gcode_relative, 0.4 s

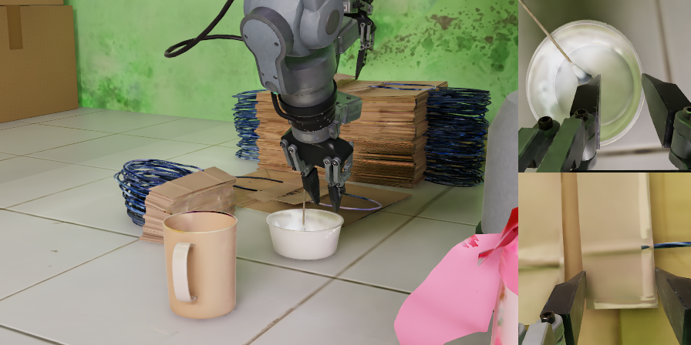R 577 -297 189, -7 33 -94, 97 26 2, 47. L 247 201 78, 20 -49 -85, -98 -10 -17, 29. Camera -311 948 341, 65 -72 -23, -74 -67 0

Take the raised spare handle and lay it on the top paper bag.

T1 G91 G1 X1.2 Y-7.2 Z-4.9 A0.0 B0.9 C-0.2 S34.7
T2 G91 G1 X-6.9 Y4.5 Z-9.0 A-0.2 B0.2 C-0.4 S27.8
